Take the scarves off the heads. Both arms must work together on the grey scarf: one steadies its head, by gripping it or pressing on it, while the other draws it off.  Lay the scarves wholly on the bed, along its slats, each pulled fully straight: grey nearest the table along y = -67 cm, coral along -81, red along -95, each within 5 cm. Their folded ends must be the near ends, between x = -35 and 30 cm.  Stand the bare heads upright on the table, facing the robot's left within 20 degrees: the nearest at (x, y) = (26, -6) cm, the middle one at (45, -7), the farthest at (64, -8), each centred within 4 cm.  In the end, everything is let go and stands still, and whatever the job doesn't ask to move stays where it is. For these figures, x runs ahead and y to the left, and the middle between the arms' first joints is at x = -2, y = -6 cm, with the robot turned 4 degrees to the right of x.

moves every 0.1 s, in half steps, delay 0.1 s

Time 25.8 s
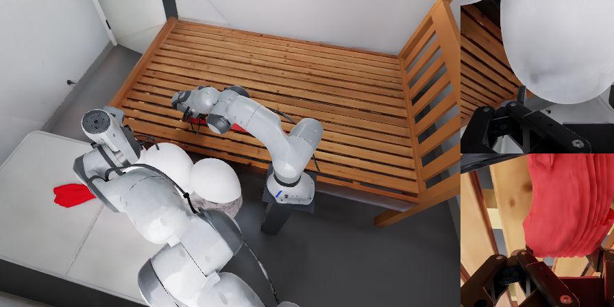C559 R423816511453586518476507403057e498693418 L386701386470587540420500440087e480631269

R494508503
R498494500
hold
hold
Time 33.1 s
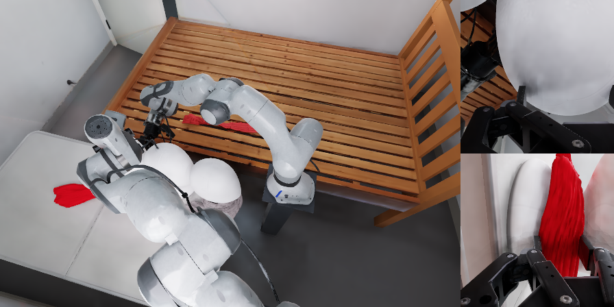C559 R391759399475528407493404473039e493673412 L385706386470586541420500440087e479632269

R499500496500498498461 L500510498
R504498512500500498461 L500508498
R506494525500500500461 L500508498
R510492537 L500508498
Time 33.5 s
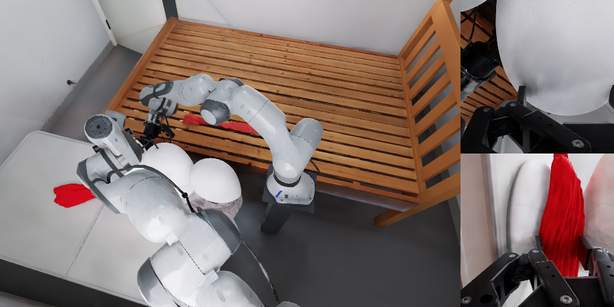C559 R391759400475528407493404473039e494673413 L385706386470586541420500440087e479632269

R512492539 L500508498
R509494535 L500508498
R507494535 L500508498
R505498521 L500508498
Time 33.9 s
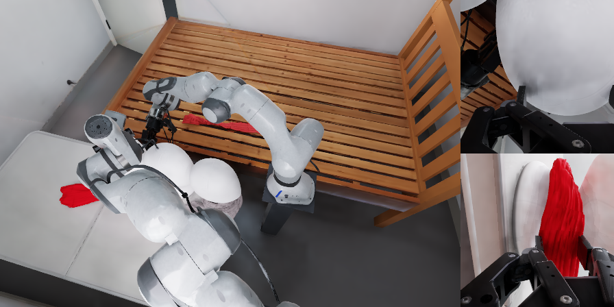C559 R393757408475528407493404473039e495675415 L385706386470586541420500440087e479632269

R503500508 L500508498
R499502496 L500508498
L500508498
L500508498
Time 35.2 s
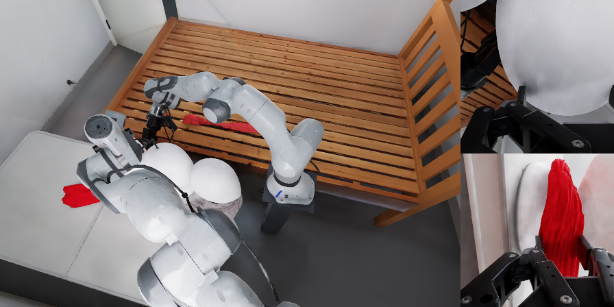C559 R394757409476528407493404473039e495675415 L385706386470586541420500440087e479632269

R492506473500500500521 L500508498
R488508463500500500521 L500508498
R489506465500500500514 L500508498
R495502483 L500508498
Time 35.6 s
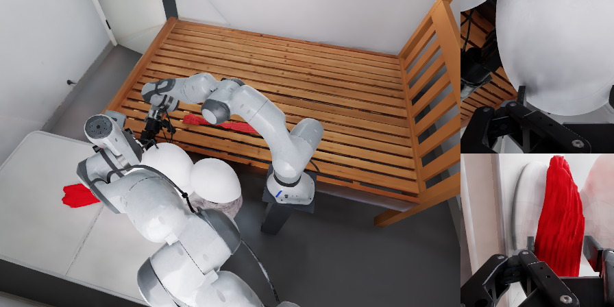C559 R392758403477528407493404473058e494675414 L385706386470586541420500440087e479632269

L500508498
L500508498
L500508498
L500508498
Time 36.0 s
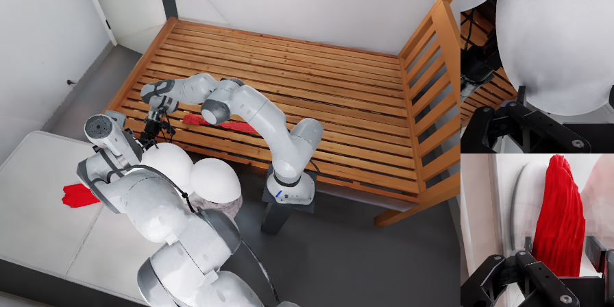C559 R392759402477528407492404473060e494674413 L385706386470586541420500440087e479632269

L500508498
L500508498
L500508498
L500508498
L500508498
L500508498
L500508498
L500508498
R500500500500500500460 L500508498
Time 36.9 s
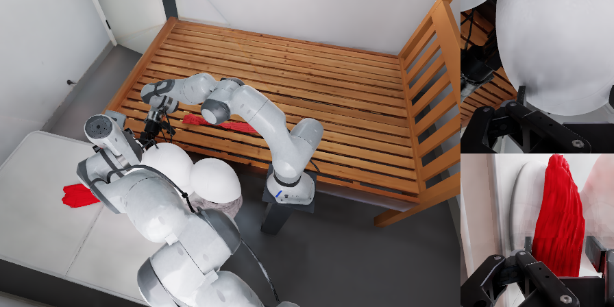C559 R392758402476528407493404473060e494674413 L385706386470586541420500440087e479632269

R500500500500500500460 L500508498
R500500500500500500460 L500508498
R500500500500500500460 L500508498
R500500500500500500461 L500508498
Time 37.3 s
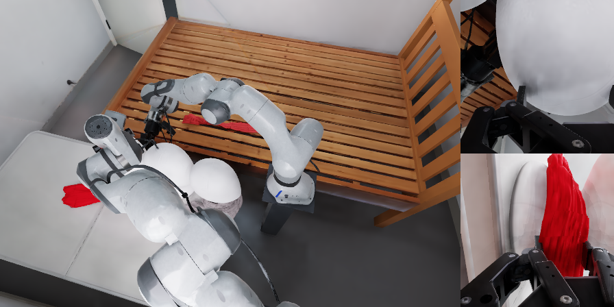C559 R392758402476528407493404473040e494674413 L385706386470586541420500440087e479632269

R500500500500500500461 L500508498
R500500500500500500461 L500508498
L500508498
L500508498
L500508498
L500508498
L500508498
L500508498
R506492529500506500490 L500508498
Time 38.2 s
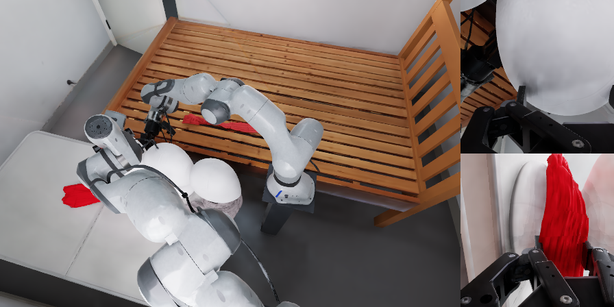C559 R392758402476528407493404473040e495674414 L385706386470586541420500440087e479632269

R511482559500512500490 L500508498
R518476580500514500490 L500508498
R518476576500514500490 L500508498
R512482567502512498490 L500508498
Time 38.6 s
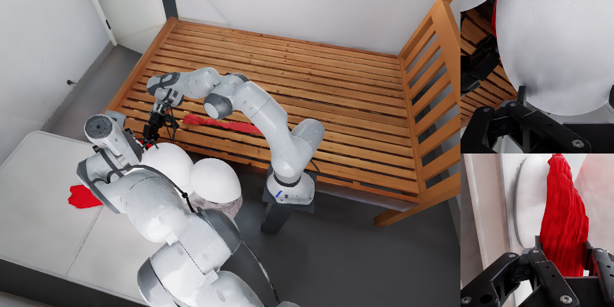C559 R395754416467528410491404474039e498671418 L385706386470586541420500440087e479632269

R512482569502514498490 L500508498
R513478573502514500490 L500508498
R515476575502514500490 L500508498
R515472575502514498490 L500508498
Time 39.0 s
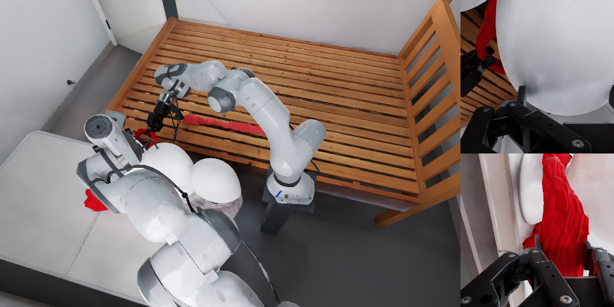C559 R398750432458529414487404474039e503668422 L385706386470586541420500440087e479632269

R513466575500516498490 L500508498
R515460575500516500490 L500508498
R517456574500518500490 L500508498
R517446572500518500490 L500508498
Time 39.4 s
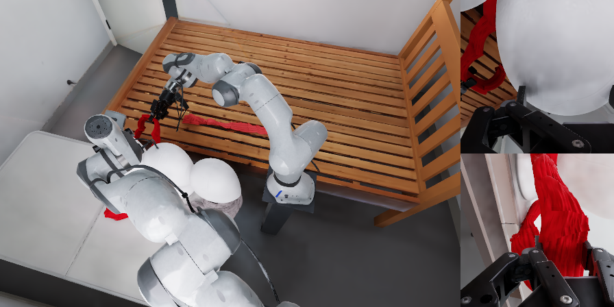C559 R400743446449530419484404475039e508664426 L385706386470586541420500440087e479632269

R515438571500518500490 L500508498
R516430568500520500490 L500508498
R518426566500522500490 L500508498
R519418560498522500490 L500508498
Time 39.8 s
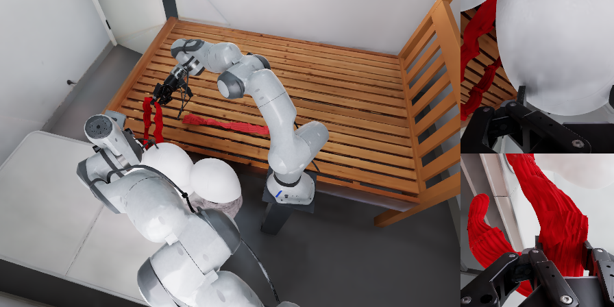C559 R404727463436530429481404478039e514655427 L385706386470586541420500440087e479632269

R517414558498520500490 L500508498
R515414558498520502490 L500508498
R515412558498520502490 L500508498
R517412558498522500490 L500508498
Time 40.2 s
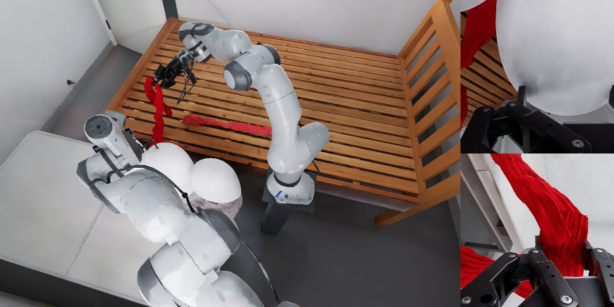C559 R407711475427528438479404481039e520645426 L385706386470586541420500440087e479632269

R517412558498522500490 L500508498
R515412558498522500490 L500508498
R515416558498522502490 L500508498
R514418565498524502490 L500508498
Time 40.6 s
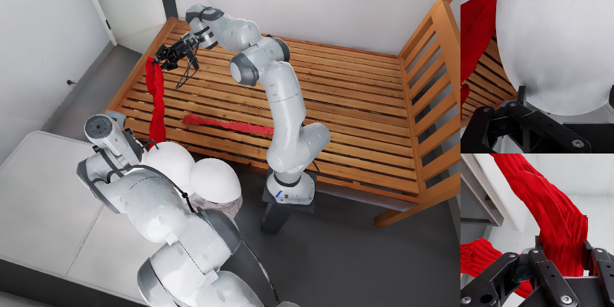C559 R411692487418527450477404486039e525637423 L385706386470586541420500440087e479632269

R512420565498526502490 L500508498
R506424568498530502490 L500508498
R503428570498534502490 L500508498
R499434575498536502490 L500508498
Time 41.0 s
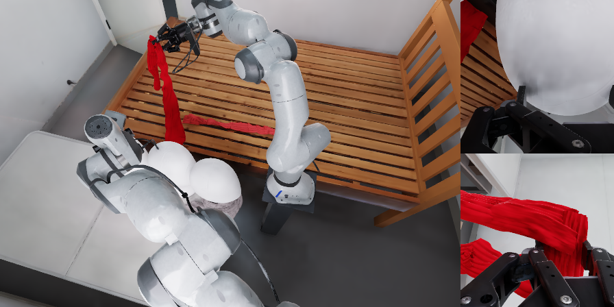C559 R413675502408525469476403492039e529631420 L385706386470586541420500440087e479632269

R498436577501538504490 L500508498
R494440578501540504490 L500508498
R492442580499542504490 L500508498
R487456585498542502490 L500508498
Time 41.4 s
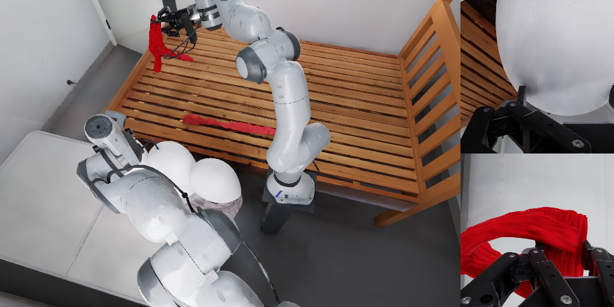C559 R413662519403523497478403499039e529628417 L385706386470586541420500440087e479632269

R484470592500544502490 L500508498
R476496593500542502490 L500508498
R471510591500540502490 L500508498
R471524589500536502490 L500508498
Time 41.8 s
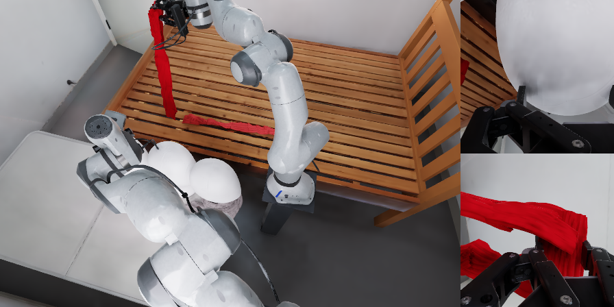C559 R410658538406522527479402506039e524632417 L385706386470586541420500440087e479632269

R471524587502534502490 L500508498
R474520569502528502490 L500508498
R478514554500522500490 L500508498
R488502528500510500490 L500508498
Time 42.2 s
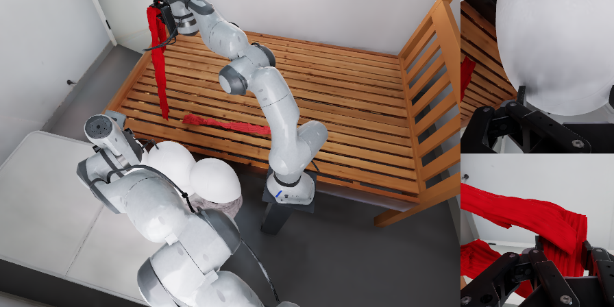C559 R405665555416521550482402511039e514648423 L385706386470586541420500440087e479632269

R495494509 L500508498
R500492500 L500508498
R498494498 L500508498
R495498497 L500508498
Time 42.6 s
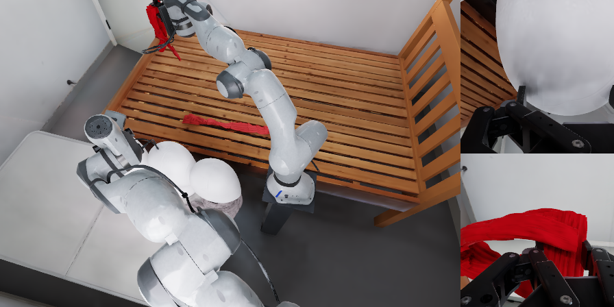C559 R405664556416521551482402511039e512652424 L385706386470586541420500440087e479632269

R496500499 L500508498
L500508498
L500508498
L500508498
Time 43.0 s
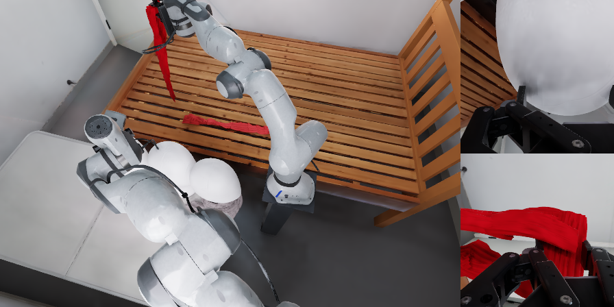C559 R404664556416521551482402511039e512653424 L385706386470586541420500440087e479632269

L500508498
L500508498
L500508498
L500508498
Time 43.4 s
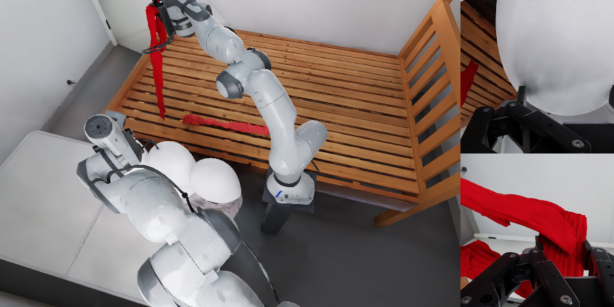C559 R404664556416521550482402511039e512653424 L385706386470586541420500440087e479632269

L500508498
L500508498
L500508498
L500508498
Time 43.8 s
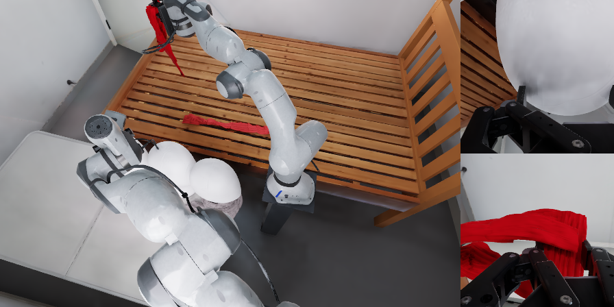C559 R404664556416521550482402511039e512653424 L385706386470586541420500440087e479632269

L500508498
L500508498
L500508498
L500508498
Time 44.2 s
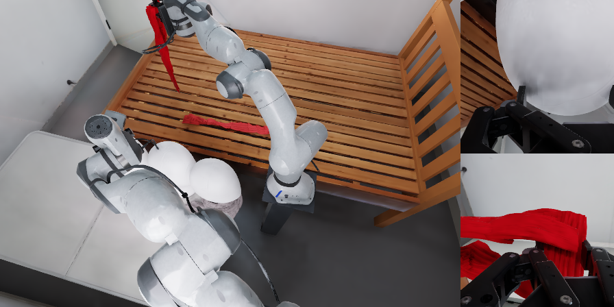C559 R404664556416521550482402511039e512653424 L385706386470586541420500440087e479632269

L500508498
L500508498
L500508498
L500508498
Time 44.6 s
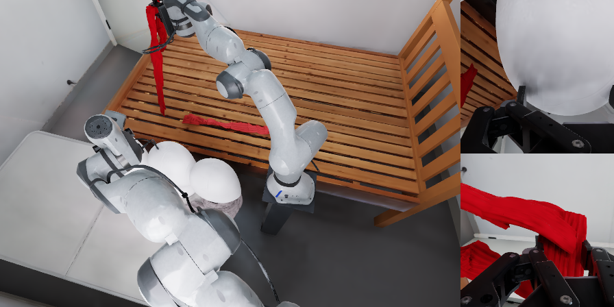C559 R404664556416521550482402511039e512653424 L385706386470586541420500440087e479632269

L500508498
L500508498
L500508498
L500508498
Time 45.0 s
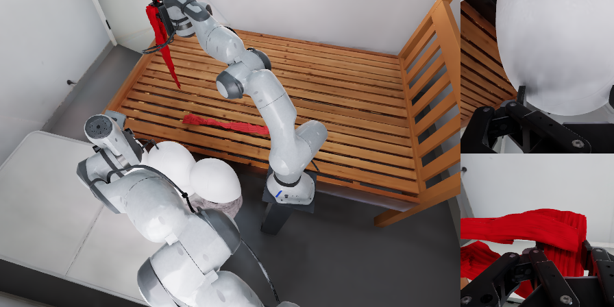C559 R404664556416521550482402511039e512653424 L385706386470586541420500440087e479632269

L500508498
L500508498
L500508498
L500508498
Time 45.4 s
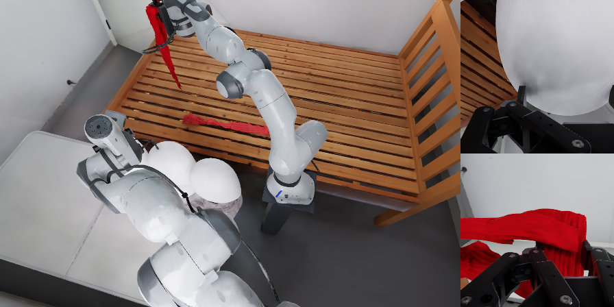C559 R404664556416521550482402511039e512653424 L385706386470586541420500440087e479632269

L500508498
L500508498
L500508498
L500508498
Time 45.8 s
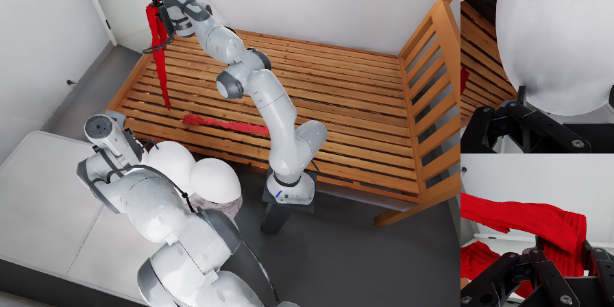C559 R404664556416521550482402511039e512653424 L385706386470586541420500440087e479632269

L500508498
L500508498
L500508498
L500508498
L500508498
L500508498
L500508498
L500508498
L500508498
L500508498
L500508498
L500508498
L500508498
L500508498
L500508498
L500508498
L500508498
L500508498
L500508498
L500508498
L500508498
L500508498
L500508498
L500508498
L500508498
L500508498
L500508498
R506530497 L500486498
R512560496 L500464498
R539574488500500498490 L500442498
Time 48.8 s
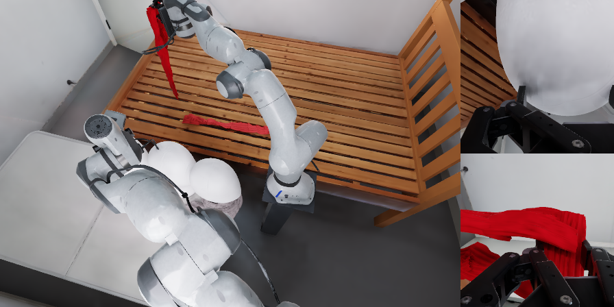C559 R405671556417522551482402511038e514650424 L385704386470587540420500440087e480632269

R562560481497498496490 L500436500
R580548470497496494490 L500450500
R584550467497494492490 L498460502
R584558469497496492490 L500476502
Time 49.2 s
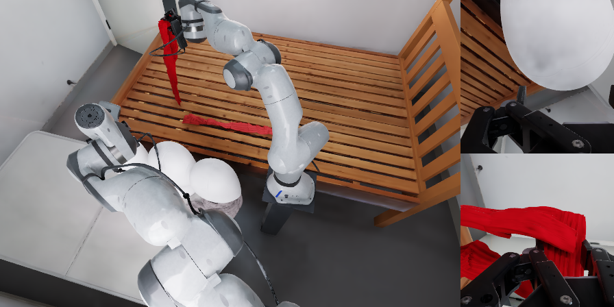C559 R420683552417527549477404513038e521639422 L385694385470587540420500440087e480630268

R584556467495496495490 L500488500
R582552467497496494490 L500496502
R584550469497496494490 L498494502
R585552473497498494490 L498494502
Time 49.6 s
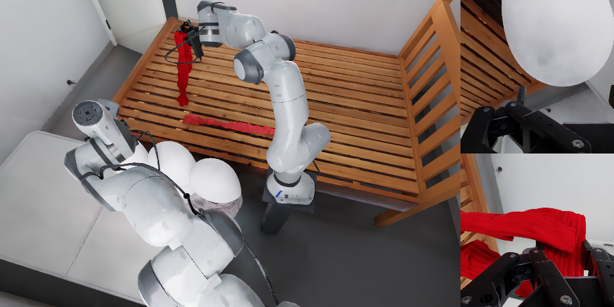C559 R438695547418533547471405515038e530630419 L385693385470587540420500440087e481630268

R585552473497496494490 L498494502
R583550473497496496490 L500496502
R583548475497496496490
R583550475497498494490
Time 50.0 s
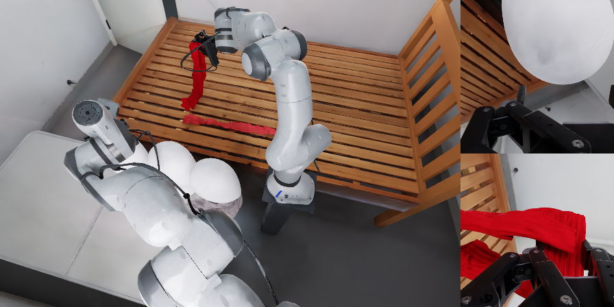C559 R454705543419537545467407517038e535626418 L385692386470587540420500440087e481630268

R583550475497496494490
R581552474499496494490
R584554477499496496490
R582556478497498496490
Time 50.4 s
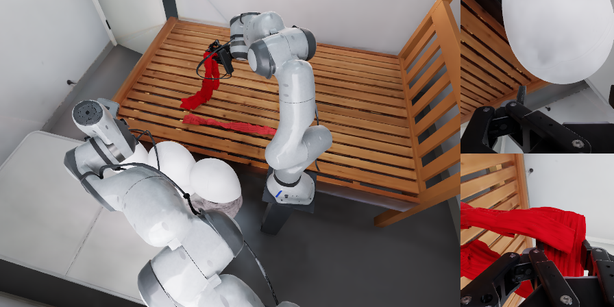C559 R474719538420542543462409519038e541623417 L385692386470587540420500440087e481630268

R577556476497496496490
R576558478499496494490
R576560478497496496490
R576562480497498496490
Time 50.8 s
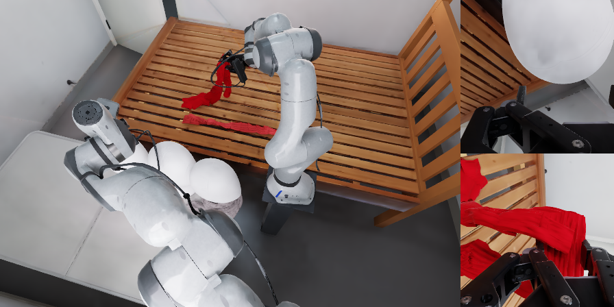C559 R489730534421546541459411520038e545624419 L385692386470587540420500440087e481630268

R576562480499498496490
R574564481499498496490
R570564481497496496490
R572566483497496494490
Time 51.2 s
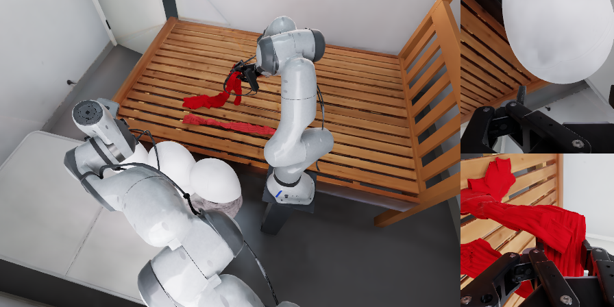C559 R506744530423550539455413521038e548627423 L385692386470587540420500440087e481630268

R570566483497496494490
R566568484499496494490
R566572484499496494490
R565576486497498494490
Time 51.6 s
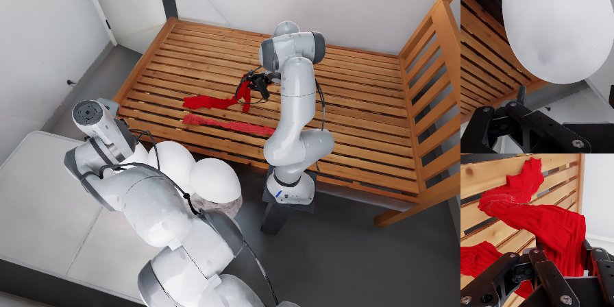C559 R523761526425555536449417523038e552634430 L385692386470587540420500440087e481630268

R561576487497496494490
R559578489497496494490
R559578489497496494490
R557580489497496492490
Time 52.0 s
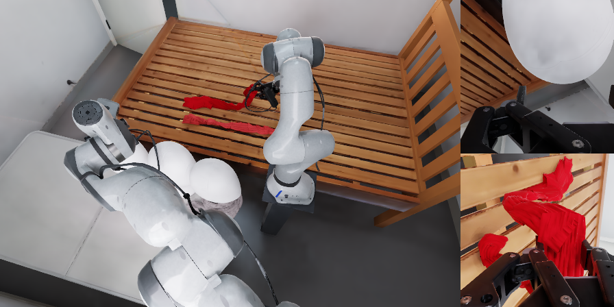C559 R535776523427560533445420524038e555642436 L385692386470587540420500440087e481630268

R555582490497496492490
R549586492497496492490
R545590493497496492490
R540588494497496492490
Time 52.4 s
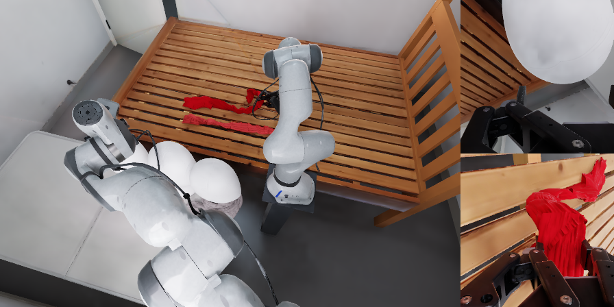C559 R548797520431566529439425525038e558656443 L385692386470587540420500440087e481630268

R536586497497496490490
R524570498497498492490
R514554500497498496490
R504524501
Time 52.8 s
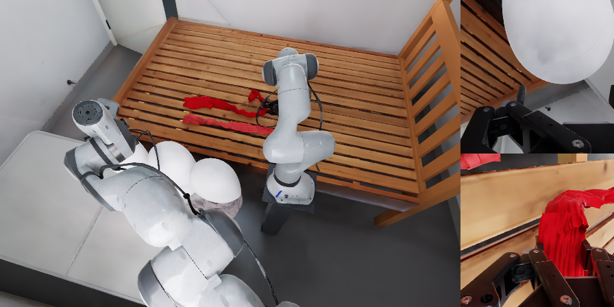C559 R553811519434571525434429526038e559666446 L385692386470587540420500440087e481630268

R503504504
R498494502
R498496500
hold
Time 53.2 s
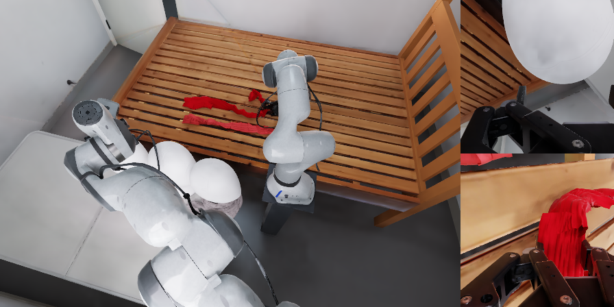C559 R554813519434571525434429526038e560669447 L385692386470587540420500440087e481630268

hold
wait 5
R500500500500500500524
R500500500500500500524
R500500500500500500524
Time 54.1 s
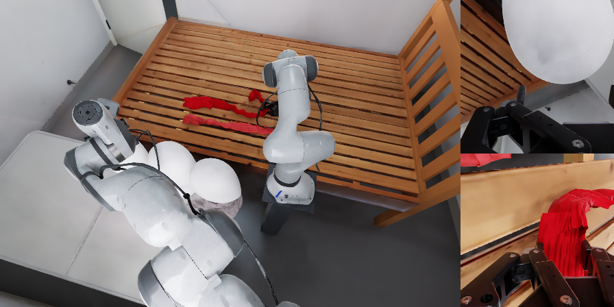C559 R554813519434570525434429526045e560669447 L385692386470587540420500440087e481630268

R500500500500500500517
R500500500500500500507
hold
hold
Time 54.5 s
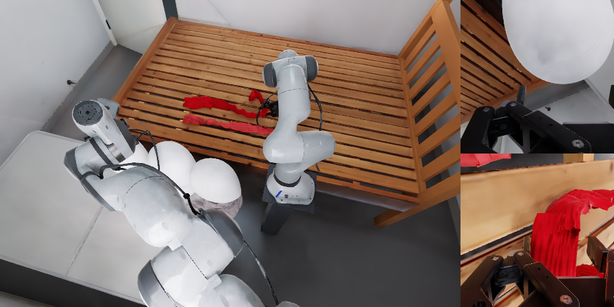C559 R554813519434570525434429526062e560668447 L385692386470587540420500440087e481630268

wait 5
R517472493
R532444487
R539422490505490495500
R530424497508478489500
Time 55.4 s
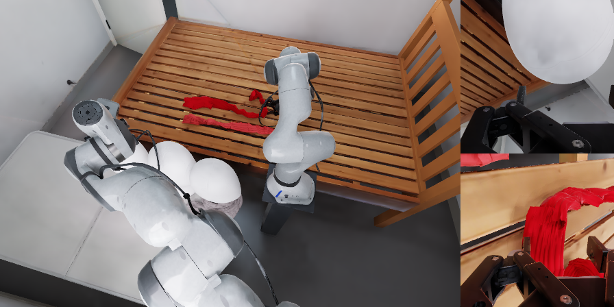C559 R558806518434571525434429524062e560663446 L385692386470587540420500440087e481630268

R498460516511464480500
R476484530514454476500
R467500537516452473500
R475498536518452473500
